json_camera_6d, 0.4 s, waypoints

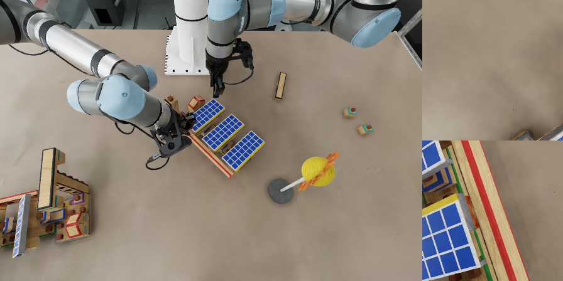R -80 -28 651, 29 18 94, -86 48 17, 1. L 13 -186 714, -5 44 90, 18 89 -42, 50. Camera 697, 5 -43 -90
{"right": {"position": [-0.080, -0.028, 0.651], "rotation": [0.423, 0.858, -0.293, -0.859, 0.482, 0.173], "gripper": 0.001}, "left": {"position": [0.013, -0.186, 0.714], "rotation": [0.982, -0.140, 0.123, 0.179, 0.889, -0.421], "gripper": 0.050}}

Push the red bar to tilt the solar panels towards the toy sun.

{"right": {"position": [-0.121, -0.036, 0.666], "rotation": [0.702, 0.656, -0.277, -0.639, 0.752, 0.162], "gripper": 0.000}, "left": {"position": [-0.061, -0.169, 0.720], "rotation": [0.730, -0.597, 0.332, 0.681, 0.676, -0.283], "gripper": 0.050}}
